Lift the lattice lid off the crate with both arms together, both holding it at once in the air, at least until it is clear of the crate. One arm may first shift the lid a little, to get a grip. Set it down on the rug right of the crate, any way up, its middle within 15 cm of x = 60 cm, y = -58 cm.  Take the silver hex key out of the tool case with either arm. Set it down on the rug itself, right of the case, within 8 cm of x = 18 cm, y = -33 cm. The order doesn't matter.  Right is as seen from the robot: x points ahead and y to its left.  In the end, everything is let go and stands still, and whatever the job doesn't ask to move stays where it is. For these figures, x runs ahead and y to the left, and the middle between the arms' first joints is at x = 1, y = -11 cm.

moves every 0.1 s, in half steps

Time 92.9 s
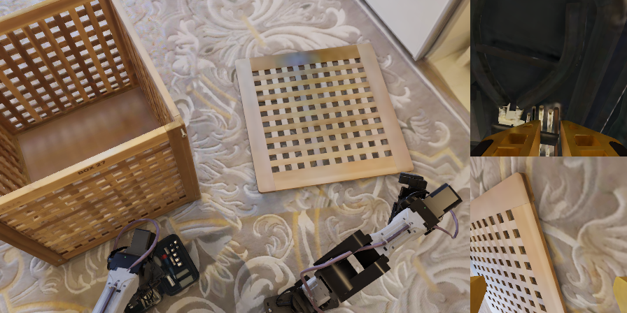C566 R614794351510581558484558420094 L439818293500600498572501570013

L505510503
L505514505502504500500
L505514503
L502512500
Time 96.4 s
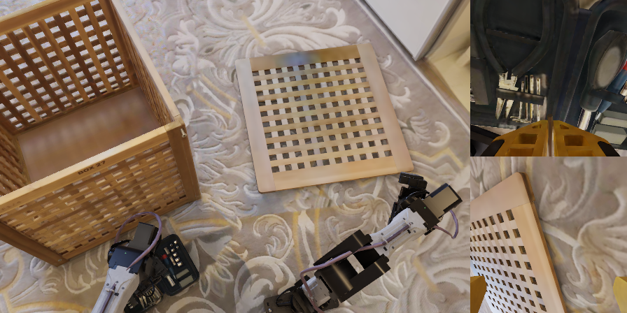C566 R614794351510581558484558420094 L442807295501600498573501569002

hold
hold
hold
L519500507
L538498514
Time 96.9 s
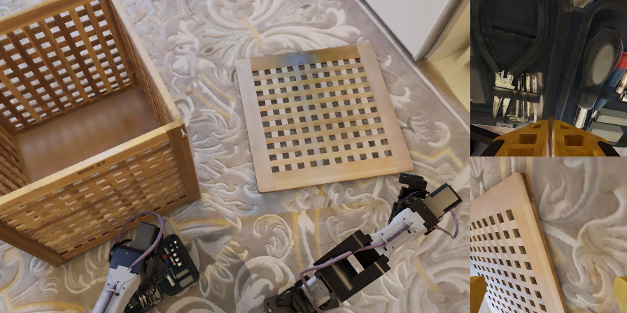C566 R614794351510581558484558420094 L444806296501600499574500568002

L559500521
L568502526
L567504528500492500499
L569504530500490500499
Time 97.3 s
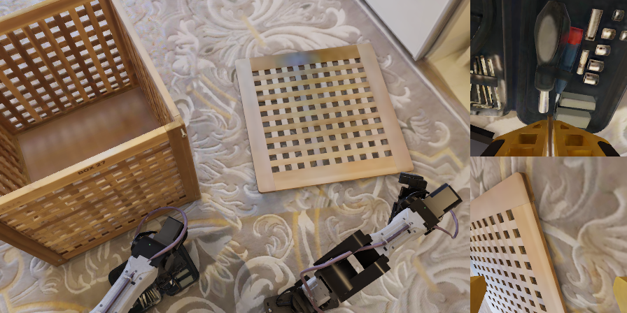C566 R614794351510581558484558420094 L456806300500600498575501566002

L573504529500490500499
L578506532500492502499
L550506521500492502499
L550508521500492502499
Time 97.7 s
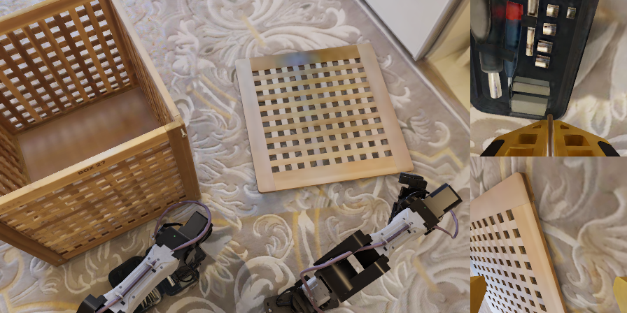C566 R614794351510581558484558420094 L467806304500600499574501567002

L558508525500494502499
L575510531
L550512521
L550512521
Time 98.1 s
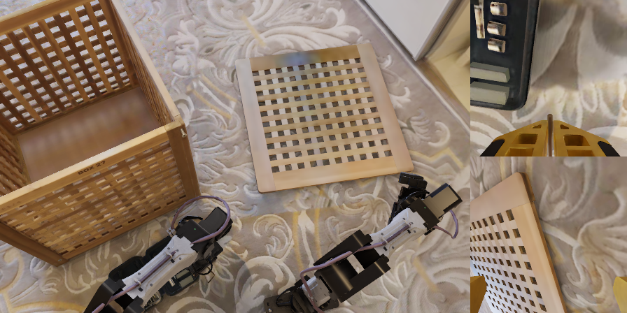C566 R614794351510581558484558420094 L478806308500600499574501567002

L560512526
L575512531
L549514519
L547514518
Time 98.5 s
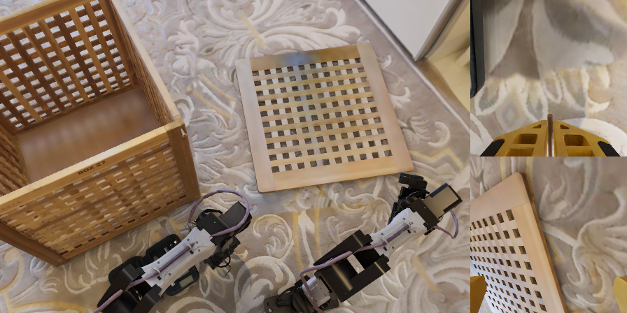C566 R614794351510581558484558420094 L489806313501600500574500568002

L557516521
L574518527
L546520516
L545520518
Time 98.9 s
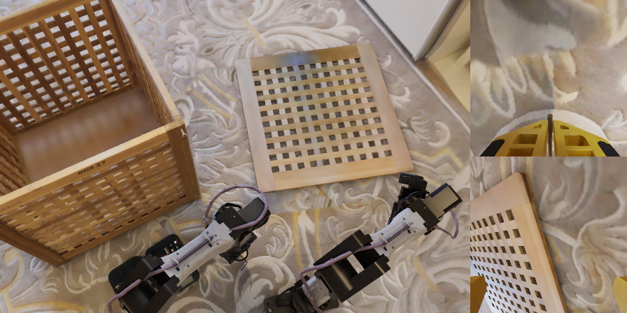C566 R614794351510581558484558420094 L499807317501600500574499568002

L554518522
L573522529
L547524516
L546526516
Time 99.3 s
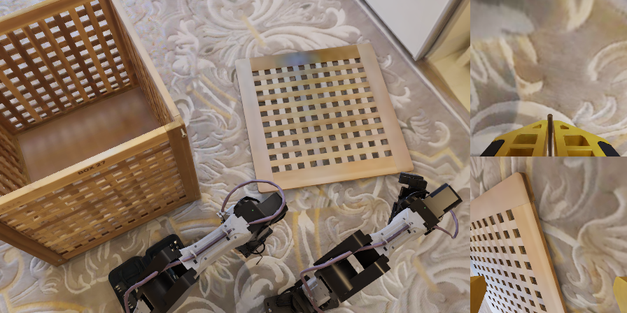C566 R614794351510581558484558420094 L510808321501600500573499568002

L553526520
L571532529
L547532516
L544540515
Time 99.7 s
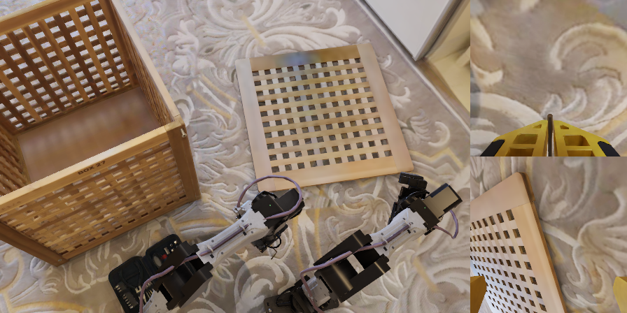C566 R614794351510581558484558420094 L520810325501600500573499568002

L543542517
L548546521
L536548511497498505499
L523548508
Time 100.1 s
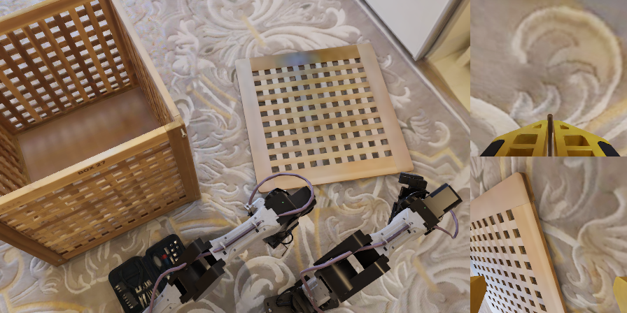C566 R614794351510581558484558420094 L528814328501600500573499568002

L513548505
L506548501
L504546501
L506544501
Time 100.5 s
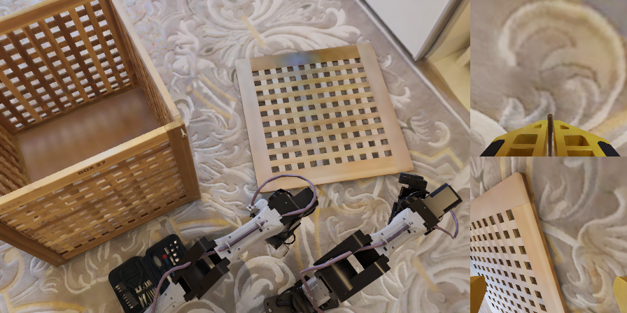C566 R614794351510581558484558420094 L529818328500600499572500569002

L504538501
L502538500
L500538500
L498544500
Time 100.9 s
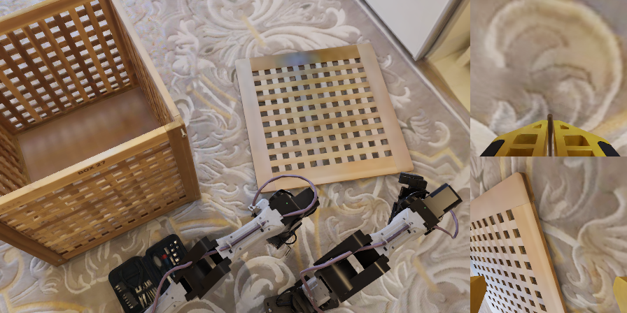C566 R614794351510581558484558420094 L531819329502600500572499569002

L495544497497502505499
L491542494494502507499
L487540493494502509499
L488540491494502509499
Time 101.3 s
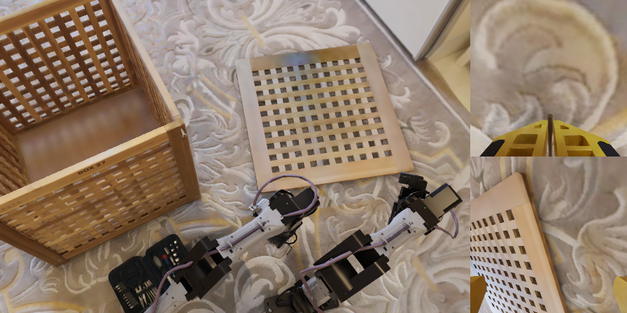C566 R614794351510581558484558420094 L531820329502600501572498569002

L490538491494502507499
L489534493494502507499
L489530493496500507499
L491524494497500505499
